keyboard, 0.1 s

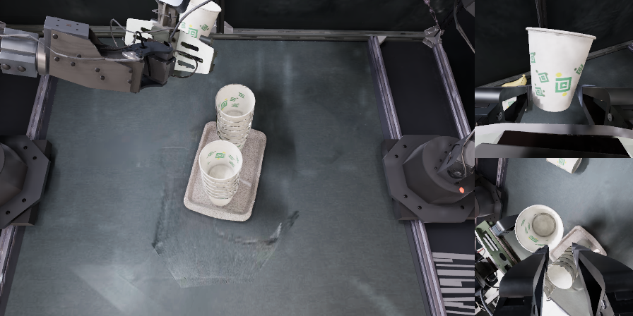R 7 397 507, -54 83 -11, 73 54 41, 25. L -65 489 453, 28 54 80, 94 3 -34, 55. Camera 711, 4 92 40, 100 -5 0

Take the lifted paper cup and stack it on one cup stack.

R> f1 w1 L> d2 r2 i1 e1 x10
